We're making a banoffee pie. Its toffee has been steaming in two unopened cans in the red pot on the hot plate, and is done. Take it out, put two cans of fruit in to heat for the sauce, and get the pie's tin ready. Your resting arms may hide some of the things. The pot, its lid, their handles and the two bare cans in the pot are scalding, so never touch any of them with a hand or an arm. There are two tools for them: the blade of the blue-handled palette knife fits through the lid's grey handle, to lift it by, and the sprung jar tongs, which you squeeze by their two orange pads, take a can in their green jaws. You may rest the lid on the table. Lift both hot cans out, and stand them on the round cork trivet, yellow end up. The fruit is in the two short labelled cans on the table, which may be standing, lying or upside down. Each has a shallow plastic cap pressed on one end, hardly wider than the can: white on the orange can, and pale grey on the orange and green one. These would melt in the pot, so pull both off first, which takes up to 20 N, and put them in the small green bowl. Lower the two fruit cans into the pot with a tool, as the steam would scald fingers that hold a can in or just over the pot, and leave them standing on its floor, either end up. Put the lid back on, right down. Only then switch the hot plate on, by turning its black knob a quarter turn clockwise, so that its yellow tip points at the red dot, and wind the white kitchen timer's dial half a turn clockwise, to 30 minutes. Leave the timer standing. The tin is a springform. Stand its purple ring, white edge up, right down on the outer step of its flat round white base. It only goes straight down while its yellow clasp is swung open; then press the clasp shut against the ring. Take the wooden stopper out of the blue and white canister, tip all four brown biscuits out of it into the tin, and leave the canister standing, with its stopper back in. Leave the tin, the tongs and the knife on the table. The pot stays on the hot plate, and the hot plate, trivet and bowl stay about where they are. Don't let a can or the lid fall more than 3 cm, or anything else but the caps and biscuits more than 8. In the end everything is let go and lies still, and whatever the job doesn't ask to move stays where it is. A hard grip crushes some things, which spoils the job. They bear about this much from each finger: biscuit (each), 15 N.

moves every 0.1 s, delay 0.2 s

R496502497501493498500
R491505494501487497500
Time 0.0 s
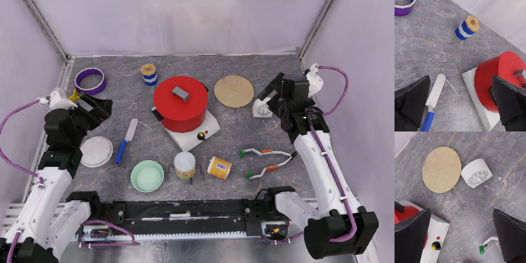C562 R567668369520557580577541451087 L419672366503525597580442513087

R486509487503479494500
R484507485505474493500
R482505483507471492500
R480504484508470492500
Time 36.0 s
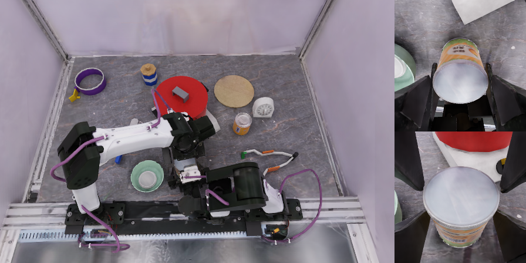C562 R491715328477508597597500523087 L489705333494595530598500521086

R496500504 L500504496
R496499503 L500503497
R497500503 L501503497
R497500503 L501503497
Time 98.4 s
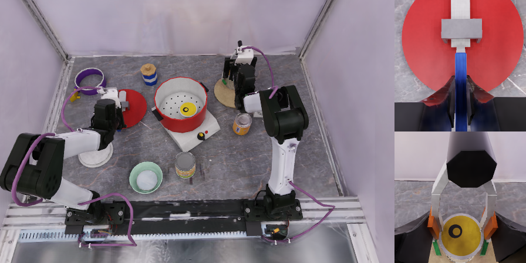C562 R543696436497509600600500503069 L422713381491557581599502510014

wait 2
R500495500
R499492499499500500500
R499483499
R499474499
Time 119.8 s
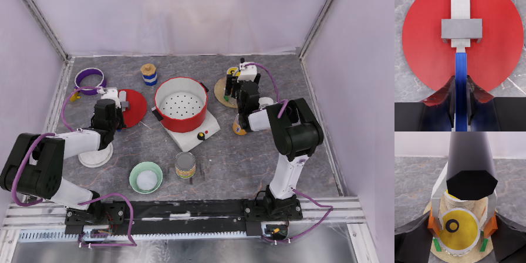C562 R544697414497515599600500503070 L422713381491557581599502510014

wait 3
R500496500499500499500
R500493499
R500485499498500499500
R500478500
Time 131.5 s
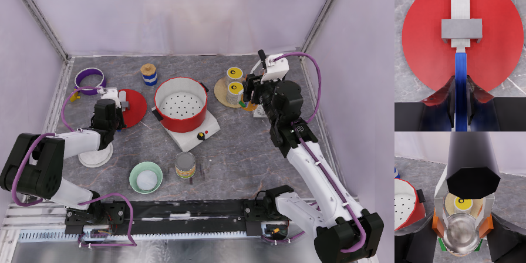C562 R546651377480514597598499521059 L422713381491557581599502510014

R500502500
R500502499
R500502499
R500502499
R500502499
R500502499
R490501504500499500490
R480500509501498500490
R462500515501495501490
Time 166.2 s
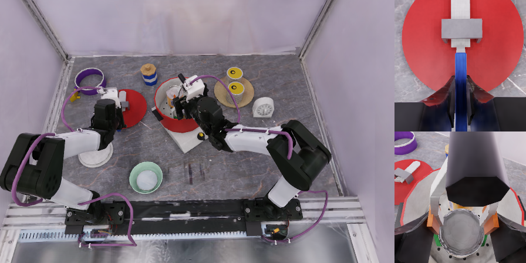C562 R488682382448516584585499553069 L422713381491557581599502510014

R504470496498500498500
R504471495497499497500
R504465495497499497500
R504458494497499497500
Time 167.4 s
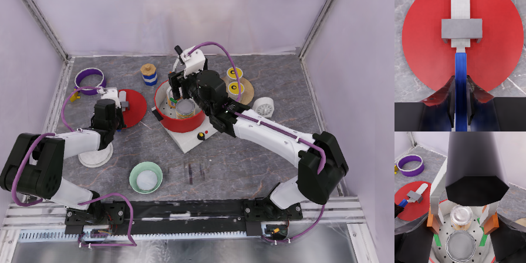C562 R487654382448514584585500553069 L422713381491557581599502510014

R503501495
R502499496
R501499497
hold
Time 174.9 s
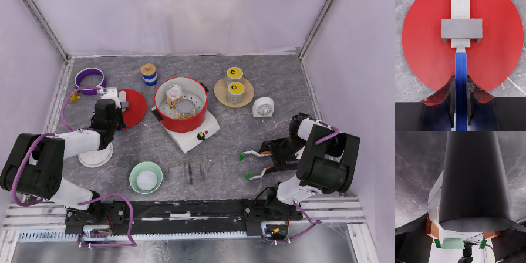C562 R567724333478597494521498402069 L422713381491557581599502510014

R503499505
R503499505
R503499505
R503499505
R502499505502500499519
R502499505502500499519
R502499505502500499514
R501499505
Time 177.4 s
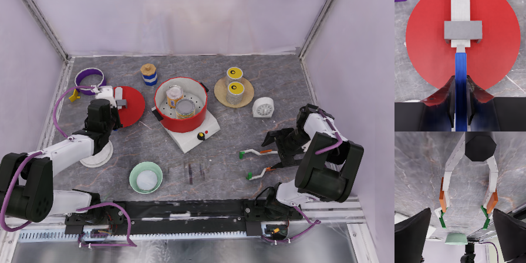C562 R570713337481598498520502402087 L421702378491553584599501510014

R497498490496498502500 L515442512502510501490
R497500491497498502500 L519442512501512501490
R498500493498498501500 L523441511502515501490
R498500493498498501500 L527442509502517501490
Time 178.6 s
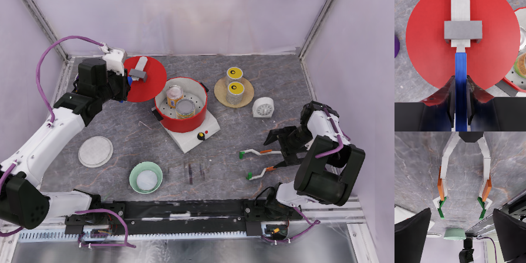C562 R571709335480598496521501402087 L443667383525551582595501470014

R499502499 L552493505505526498490
L546484513507522497490
L533475514509516496490
L523470512510511495490
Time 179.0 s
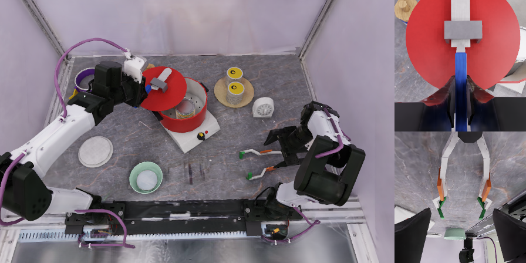C562 R571709335480598496521501402087 L457673381543556571585500448014

L516472507510508495490
L514475506509506496490
L513475507509505496490
L512475507509505496490
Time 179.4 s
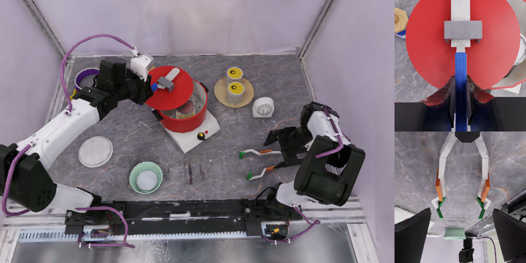C562 R571709335479598496521500402087 L461672382548555568582499442014

L511476507508505496490
L509482505507503497490
L505490503504502498490
L502498500
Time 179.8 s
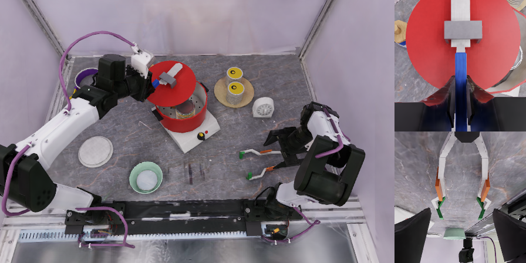C562 R571709335479598496521500402087 L463667384552550569580501439014

L499502499
L498503499
L497503499
L497503499
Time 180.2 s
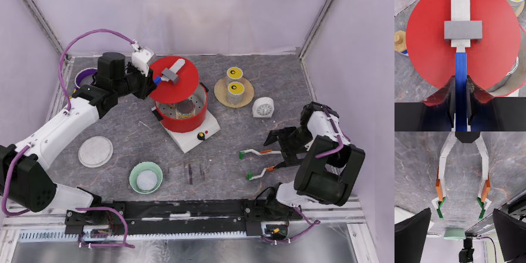C562 R571709335480598496521500402087 L465665385554547570578502438014

L498503499
L498503499
L498503499
L498503499
L498503499
L501505495498498501490
L504506491498497501490
L510509484497497501490
L515512478496497501490
L511510481496497500490
L508508483496496500490
L504508486497496500490
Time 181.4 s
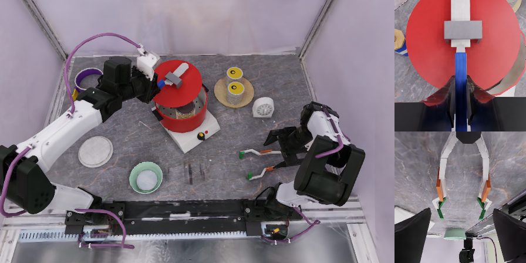C562 R571709335480598496521501402087 L470668380554549568577502437014

L504509485496496500490
L504509486496497500490
L503509489496497501490
L501511491495497502490
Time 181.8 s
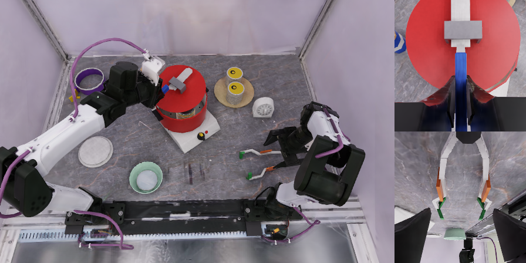C562 R571709335480598496521501402087 L472669377554550568578501437014

L500513491494497504490
L500514492493497504490
L501514493493497504490
L503513496493498504490
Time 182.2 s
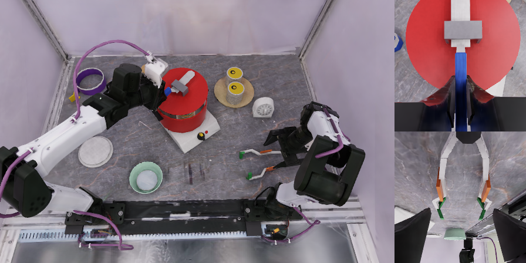C562 R571709335480598496521501402087 L474670375553552567578501437014

L502511498495498503490
L502507500496498502490
L501503500497497501490
L501501501498497501490
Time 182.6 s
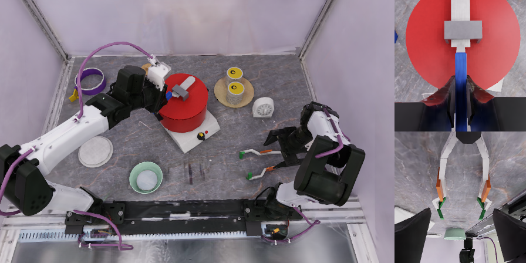C562 R571709335480598496521501402087 L474673374552556565578501437014

L501501501498497501490
L501501501498498501490
hold
hold
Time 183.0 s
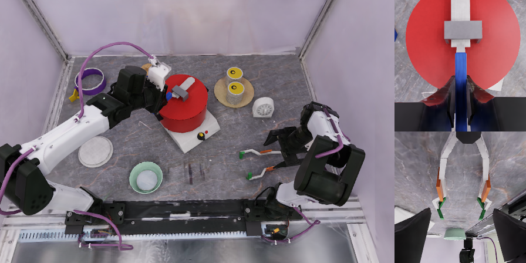C562 R571709335480598496521501402087 L474673374551557565578501438014

hold
hold
hold
L501500500
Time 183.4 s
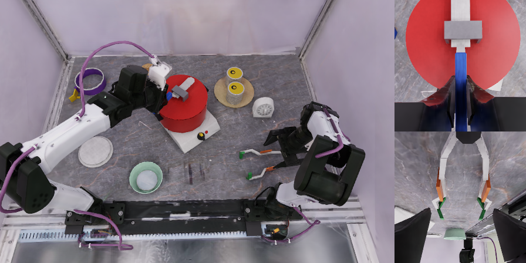C562 R571709335480598496521500402087 L474673374550558564579500439014

L501502501501500499490
L502505501
L501508502
L501509502
L501512501
L500515500
L500517500
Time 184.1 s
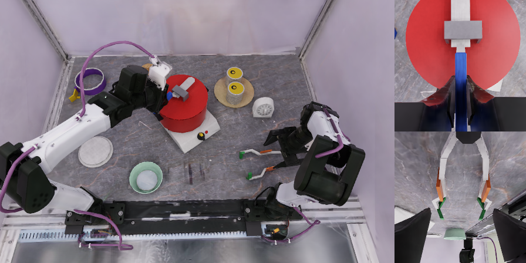C562 R571709335480598496521500402087 L474673374550557565579500439014

L499517499
L499516499
L499514499
L499512499
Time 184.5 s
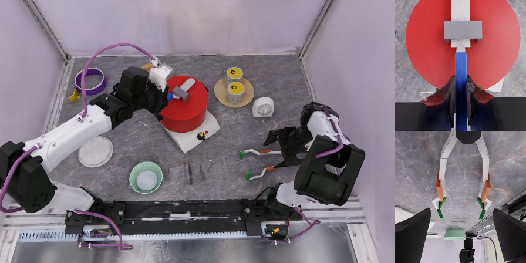C562 R571709335480598496521500402087 L474675374550558565579500439014

L499511499
L499511499
L498510498
L497509497
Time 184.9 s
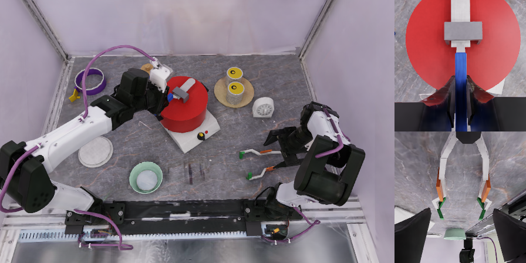C562 R571709335480598496521500402087 L475676375551556566579500439014

L497507496497500502490
L498505497
L498503498
L498503498
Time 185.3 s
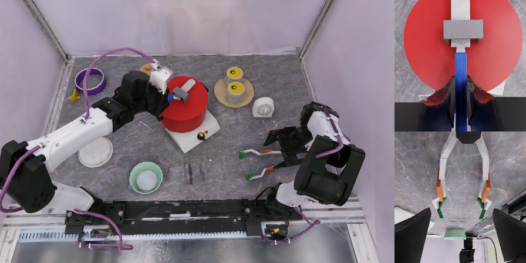C562 R571709335480598496521500402087 L475678375551556566579500439014

L498503498
L498502498
hold
hold
L500498501
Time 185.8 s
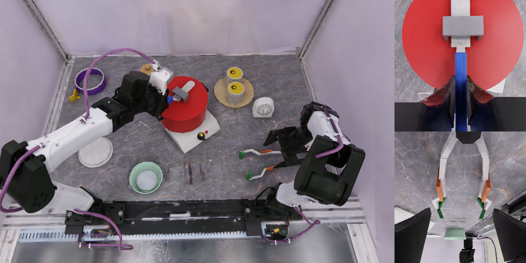C562 R571709335480598496521500402087 L474679374550558564579500439014

L501497502
L501496502
L501496503
L501497502
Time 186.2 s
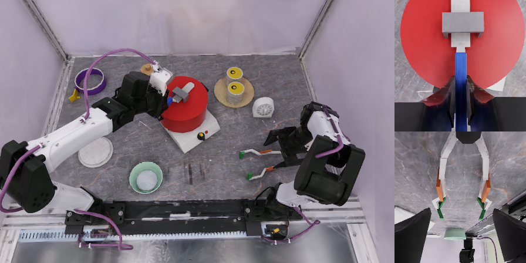C562 R571709335480598496521500402087 L474680373550559564579500439014

L501498502
hold
hold
hold
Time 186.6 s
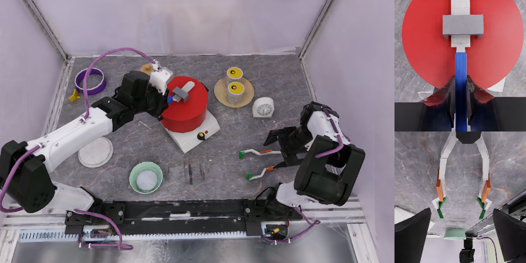C562 R571709335480598496521500402087 L474679374550558564579500439014

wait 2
L498500497
L496501494501499501490
L489503483
L481504473
L473505462
L470504458500501501490
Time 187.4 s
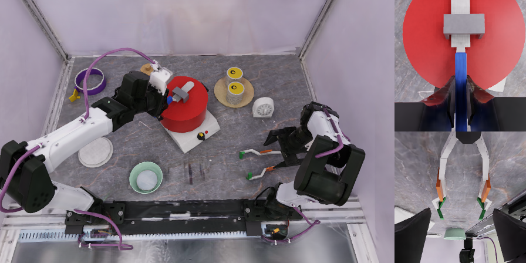C562 R571709335480598496521500402087 L473679373549558565580500439014

L469506457
L467512456497501503490
L468515459497501504490
L471514462497501504490
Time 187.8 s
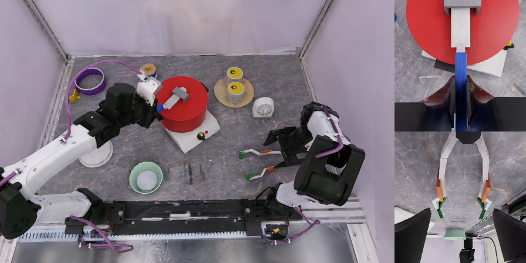C562 R571709335480598496521500402087 L466677362550555567580501440014

L473516467496501504490
L475517470495501504490
L472506468495500505490
L469495464494499505490
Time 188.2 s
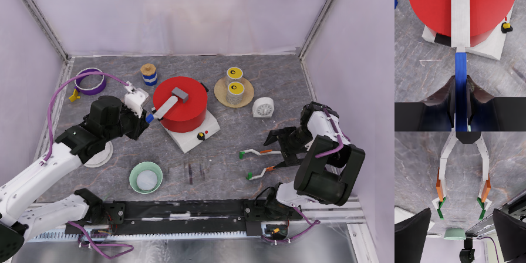C562 R571709335480598496521500402087 L457676352549555568581501441014

L464494472496491504490
L460493484498482502490
L462506496499476501490
L464517503498471501490
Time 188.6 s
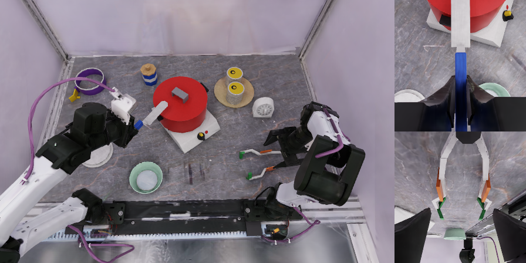C562 R571709335480598496521500402087 L451672345546556569583501444014

L470528508498470501490
L473537509497469501490
L480541512499468500490
L486538514501468499490
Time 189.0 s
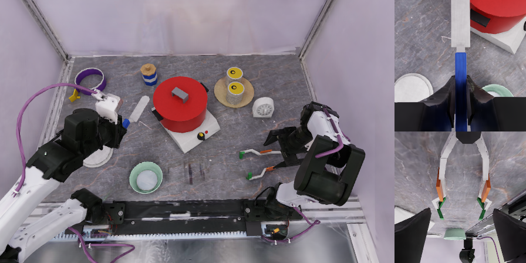C562 R571709335480598496521500402087 L441673345529555579594500466014

L492541518502468498490
L495542519503467497490
L499546520504467497490
L503547520505467497490
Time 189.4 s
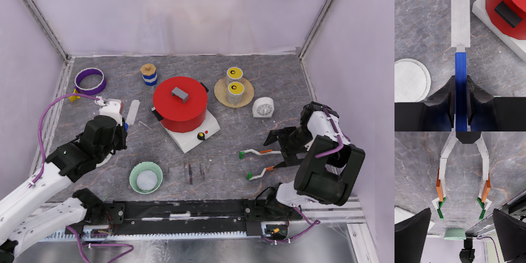C562 R571709335480598496521500402087 L439684348508557582600500491014

L508550521505468497490
L510552520505469498490
L508546516506476499490
L506539512506482499490
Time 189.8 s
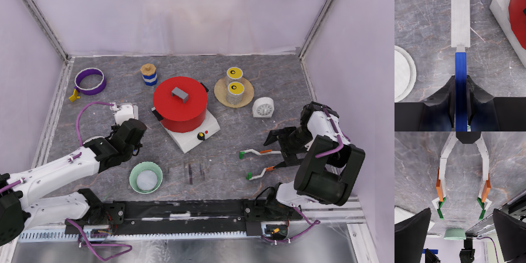C562 R571709335480598496521500402087 L443701354486560578598501517014

L502523510508488498490
L499516507507493499490
L495512503506496501490
L492513499504497503490
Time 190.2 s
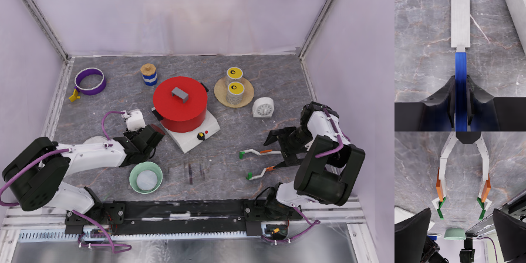C562 R571709335480598496521500402087 L446715357474561575595500532014

L487514494502497506490
L485515492500498507490
L485511492500498507490
L485510491500498507490
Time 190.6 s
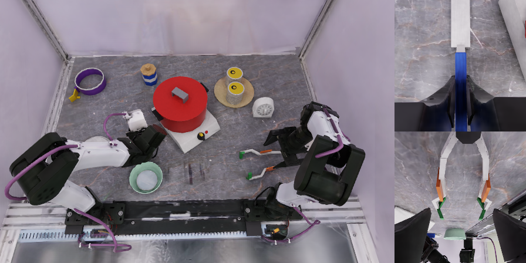C562 R571709335480598496521500402087 L448717359475559577594496533014

L484510490499498507490
L484509490499499507490
L484509489499499507490
L484509489499499507490
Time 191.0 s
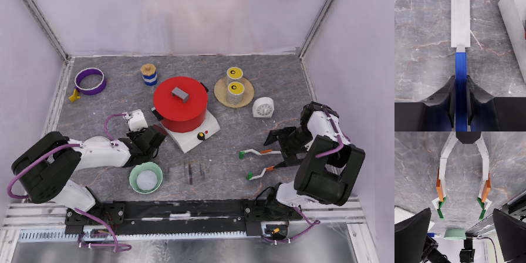C562 R571709335480598496521500402087 L448718359475558578594495534014

L486508490498499507490
L489507492497500506490
L492506493497500504490
L494506493496500504490
